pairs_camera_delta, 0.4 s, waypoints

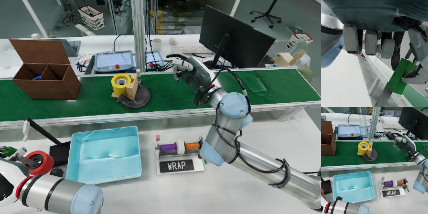R 47 -183 642, -87 -36 -35, -20 -39 90, 96, tips 39 54 200, 46 166 207, 32 113 125, 3 132 142, -23 143 118. L -499 156 515, -39 -39 84, -91 29 -29, 21, tips -18 102 189, -21 135 196, -19 114 125, -3 124 104, 16 127 84. Camera 818, 6 -56 -83

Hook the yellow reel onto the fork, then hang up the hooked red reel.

R: position x=+0 y=+0 z=+0 middle middle_x=+0 middle_y=+0 middle_z=+0 | L: position x=+7 y=+2 z=+11 rotation rx=+0.1 ry=+0.0 rz=+0.1 grip=-21 thumb thumb_x=+0 thumb_y=+0 thumb_z=+0 index index_x=+0 index_y=-1 index_z=+0
